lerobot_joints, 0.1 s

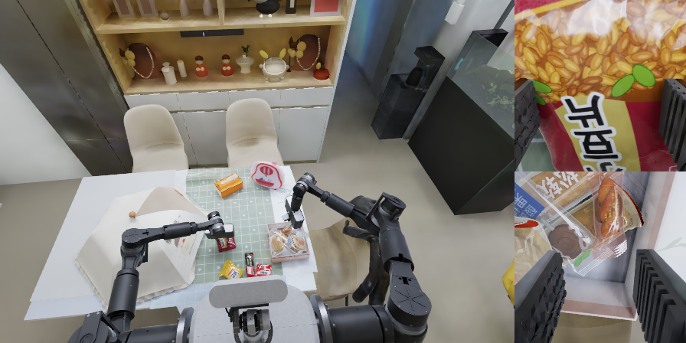R joints -24 70 21 -74 67 93 -51, 539 -219 135, -1 5 -100, 98 18 0, 31. L joints 14 81 17 -77 -76 66 -72, 536 150 24, 8 -2 -100, -3 -100 2, 53. Camera -103 -16 1342, 64 -4 -77, -9 -100 -2
{"right_j1.pos": -24.1, "right_j2.pos": 70.0, "right_j3.pos": 21.1, "right_j4.pos": -74.1, "right_j5.pos": 66.7, "right_j6.pos": 93.1, "right_j7.pos": -51.3, "right_grip.pos": 39, "left_j1.pos": 13.6, "left_j2.pos": 81.3, "left_j3.pos": 17.4, "left_j4.pos": -77.1, "left_j5.pos": -76.0, "left_j6.pos": 66.2, "left_j7.pos": -71.8, "left_grip.pos": 67}

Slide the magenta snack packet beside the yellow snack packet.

{"right_j1.pos": -24.6, "right_j2.pos": 69.7, "right_j3.pos": 21.0, "right_j4.pos": -74.7, "right_j5.pos": 66.6, "right_j6.pos": 92.6, "right_j7.pos": -50.8, "right_grip.pos": 38, "left_j1.pos": 13.6, "left_j2.pos": 79.0, "left_j3.pos": 17.5, "left_j4.pos": -79.9, "left_j5.pos": -75.6, "left_j6.pos": 66.3, "left_j7.pos": -69.9, "left_grip.pos": 65}
